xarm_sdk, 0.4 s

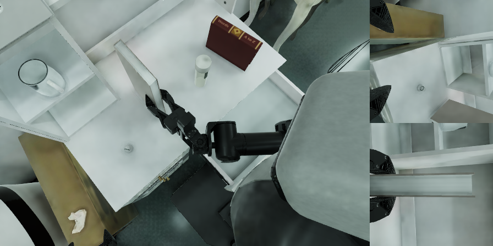R 491 32 177, 100 -2 -8, -2 -100 -3, 32. L 262 445 208, 74 -29 -60, -36 -93 1, 92. Camera 195 137 865, 19 -17 -97, -67 -75 0
right.set_servo_cartesian([491.1, 32.0, 177.2, -157.1, -84.9, -24.1])
right.set_gripper_position(292)
left.set_servo_cartesian([262.1, 445.2, 208.2, 179.0, -53.1, -20.1])
left.set_gripper_position(850)

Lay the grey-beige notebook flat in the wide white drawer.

right.set_servo_cartesian([491.3, 33.8, 182.6, -149.8, -85.2, -30.9])
right.set_gripper_position(0)
